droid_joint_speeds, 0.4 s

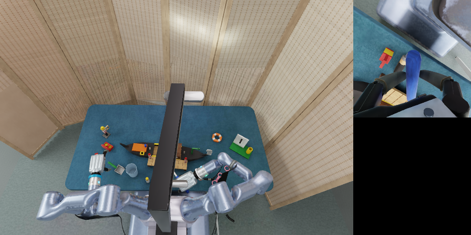R joints 22 -85 60 -105 -53 -66 -108, 134 -92 130, 9 7 -99, -58 81 0, 17, tips 3 78 130, 5 120 137, -7 87 84, -25 86 81, -44 91 80. L joints 5 -67 -2 -112 87 91 23, 274 377 172, 46 -27 -85, 89 20 42, 98, tips -1 38 136, -2 153 144, 11 83 87, 29 83 82, 48 89 80. Camera -164 -31 1333, 55 0 -83, 2 -100 2

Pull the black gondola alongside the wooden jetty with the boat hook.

[0.11, 0.08, 0.14, 0.07, 0.14, -0.09, 0.07, 1.00, 0.000, 0.000, 0.000, 0.000, 0.000, 0.000, 0.000, 0.000, 0.000, 0.000, 0.000, 0.000, 0.000, 0.000, 0.000, 0.00, 0.00, 0.00, 0.00, 0.00, 0.00, 0.00, 0.00, 0.000, 0.000, 0.000, 0.000, 0.000, 0.000, 0.000, 0.000, 0.000, 0.000, 0.000, 0.000, 0.000, 0.000, 0.000]
